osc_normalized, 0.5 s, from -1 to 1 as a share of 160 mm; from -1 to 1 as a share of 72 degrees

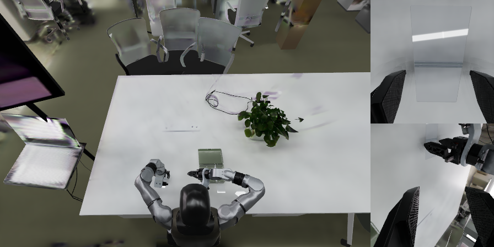R 236 8 168, 18 77 -62, 0 63 78, 44. L 269 195 18, -1 0 -100, 13 99 0, 66. Camera -89 29 1192, 55 1 -83, 0 -100 -2

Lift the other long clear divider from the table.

[0.000, 0.000, 0.000, 0.000, 0.000, 0.000, -0.09, -0.002, 0.000, -0.045, 0.000, 0.000, 0.000, -0.64]
